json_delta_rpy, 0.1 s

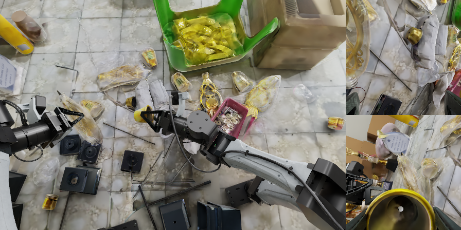R 337 17 201, 65 74 -18, 19 -39 -90, 57. L 382 252 199, 33 -55 -77, 14 -77 62, 81. Camera 148 1 765, 28 -9 -96, -30 -95 0

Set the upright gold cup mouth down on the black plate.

{"right": {"position": {"x": -4.7, "y": -4.9, "z": 9.0}, "rotation": {"roll": 4.9, "pitch": -2.0, "yaw": 1.1}, "grip": 0.17}, "left": {"position": {"x": -2.8, "y": -12.4, "z": 4.8}, "rotation": {"roll": -3.3, "pitch": 2.1, "yaw": 1.1}, "grip": 0.82}}
